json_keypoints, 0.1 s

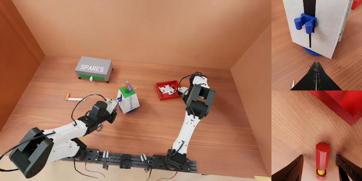R 403 -401 16, -11 -12 -99, 78 -63 -1, 52. L 261 92 93, 67 -41 -62, -52 -85 0, 0. Camera -132 -47 920, 55 3 -83, 9 -100 2
{"right": {"points": [416.4, -386.6, 134.7, 375.2, -378.6, 16.7, 430.9, -423.4, 15.9]}, "left": {"points": [180.1, 141.8, 166.4, 255.5, 83.9, 92.5, 266.0, 100.9, 92.6]}}

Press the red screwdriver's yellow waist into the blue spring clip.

{"right": {"points": [417.4, -386.4, 132.6, 376.6, -378.8, 14.4, 433.0, -423.5, 13.9]}, "left": {"points": [180.3, 141.9, 166.7, 255.6, 83.9, 92.8, 266.1, 100.9, 92.8]}}
